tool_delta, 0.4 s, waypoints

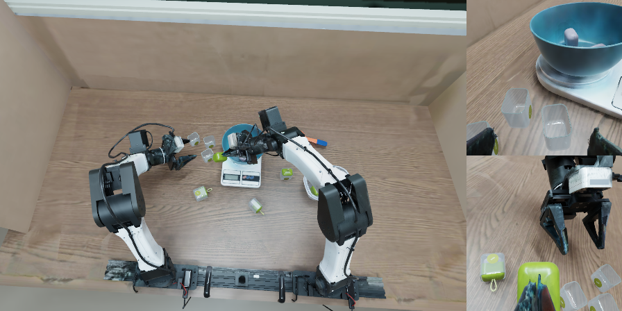R -26 726 379, -91 41 -9, -20 -22 95, 3. L -163 819 449, 84 33 43, 42 9 -90, 61. Camera 928, 0 89 46, 100 0 0

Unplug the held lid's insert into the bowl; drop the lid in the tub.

R500500500500500500497 L566598514482500521501
